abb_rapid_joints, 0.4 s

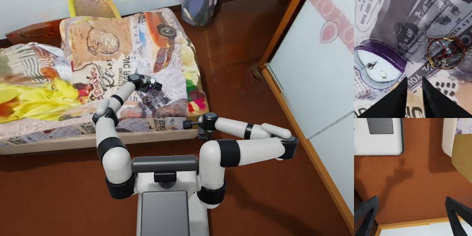R joints -53 73 -74 -142 -6 59 -58, 294 -180 118, -4 0 -100, 100 -2 -4, 89. L joints -57 18 -58 -55 -26 8 -63, 604 140 76, 19 -1 -98, -94 30 -18, 19. Camera -156 -25 1171, 45 -2 -89, -3 -100 0
T_ROB_R: MoveAbsJ [-53.2,73.1,-74.5,-141.8,-5.9,59.1,-58.3], vmax, fine, tool0;
T_ROB_R: g_MoveTo 89.0;
T_ROB_L: MoveAbsJ [-57.4,18.1,-57.9,-55.1,-25.5,8.3,-62.6], vmax, fine, tool0;
T_ROB_L: g_MoveTo 19.4;

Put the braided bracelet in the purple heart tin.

T_ROB_R: g_MoveTo 89.6;
T_ROB_L: MoveAbsJ [-58.1,18.7,-59.5,-54.3,-25.6,0.1,-70.8], vmax, fine, tool0;
T_ROB_L: g_MoveTo 19.0;
